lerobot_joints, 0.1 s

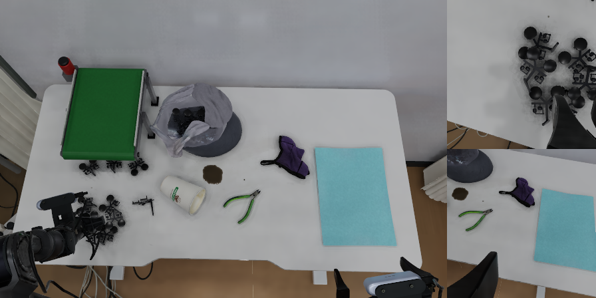R joints 2 -1 -25 4 70 -9, 90 -286 355, 75 9 -66, 16 -99 5, 125. L joints 18 97 -14 0 -15 -1, 227 374 142, 38 14 -91, 29 -96 -2, 27. Camera 43 -4 1116, 37 0 -93, 0 -100 -1
{"right_j1.pos": 1.7, "right_j2.pos": -1.0, "right_j3.pos": -24.8, "right_j4.pos": 4.5, "right_j5.pos": 69.6, "right_j6.pos": -8.7, "right_grip.pos": 100, "left_j1.pos": 18.1, "left_j2.pos": 96.8, "left_j3.pos": -14.3, "left_j4.pos": -0.5, "left_j5.pos": -15.0, "left_j6.pos": -0.6, "left_grip.pos": 22}

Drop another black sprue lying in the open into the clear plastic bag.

{"right_j1.pos": 1.7, "right_j2.pos": -1.0, "right_j3.pos": -24.8, "right_j4.pos": 4.5, "right_j5.pos": 69.6, "right_j6.pos": -8.7, "right_grip.pos": 100, "left_j1.pos": 21.4, "left_j2.pos": 103.9, "left_j3.pos": -13.3, "left_j4.pos": 0.9, "left_j5.pos": -22.6, "left_j6.pos": -0.8, "left_grip.pos": 22}
